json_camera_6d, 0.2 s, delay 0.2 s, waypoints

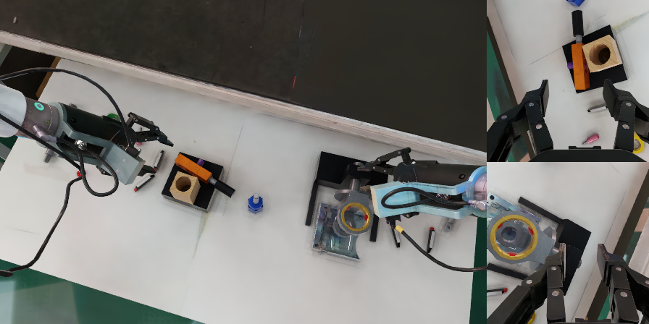R 237 31 750, -40 -4 91, -18 -98 -12, 34. L -168 -12 779, 51 19 84, -55 82 15, 61. Camera 931, 0 -35 -94
{"right": {"position": [0.237, 0.031, 0.750], "rotation": [-0.896, 0.218, -0.387, -0.183, -0.975, -0.125], "gripper": 0.034}, "left": {"position": [-0.168, -0.012, 0.779], "rotation": [0.660, 0.539, -0.523, -0.550, 0.821, 0.154], "gripper": 0.061}}

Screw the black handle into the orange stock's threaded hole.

{"right": {"position": [0.183, 0.025, 0.752], "rotation": [-0.870, 0.126, -0.477, -0.091, -0.991, -0.097], "gripper": 0.033}, "left": {"position": [-0.159, -0.009, 0.760], "rotation": [0.692, 0.458, -0.557, -0.492, 0.865, 0.099], "gripper": 0.062}}
